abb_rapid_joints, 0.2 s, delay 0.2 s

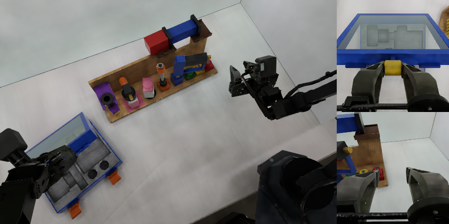R joints -17 16 65 -2 -61 2, 377 -385 141, 91 -23 -35, -26 -97 -3, 43. L joints -14 -7 37 14 39 -34, 360 236 205, 39 7 -92, 17 -98 0, 28. Camera 153 15 763, 31 -17 -94, -51 -86 -1
T_ROB_R: MoveAbsJ [-16.8,15.5,64.8,-1.7,-61.1,2.1], vmax, fine, tool0;
T_ROB_R: g_MoveTo 43.1;
T_ROB_L: MoveAbsJ [-14.3,-7.3,36.7,13.5,39.3,-33.6], vmax, fine, tool0;
T_ROB_L: g_MoveTo 27.9;

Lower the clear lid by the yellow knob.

T_ROB_L: MoveAbsJ [-15.5,-6.9,40.4,12.5,38.1,-34.4], vmax, fine, tool0;
T_ROB_L: g_MoveTo 0.0;
